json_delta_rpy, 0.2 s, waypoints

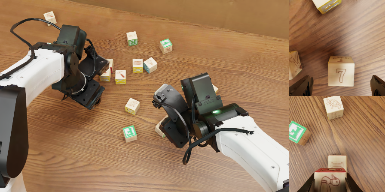R 354 33 78, 26 48 -83, 87 -49 -1, 29. L 401 259 50, 24 -9 -97, -35 -94 0, 59. Camera 2 10 819, 49 11 -87, 23 -97 0

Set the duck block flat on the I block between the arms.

{"right": {"position": {"x": 10.6, "y": 8.6, "z": -13.5}, "rotation": {"roll": 0.0, "pitch": 0.0, "yaw": -0.3}, "grip": 0.18}, "left": {"position": {"x": -1.0, "y": -2.9, "z": -14.9}, "rotation": {"roll": 0.1, "pitch": 0.6, "yaw": -0.5}, "grip": 0.59}}
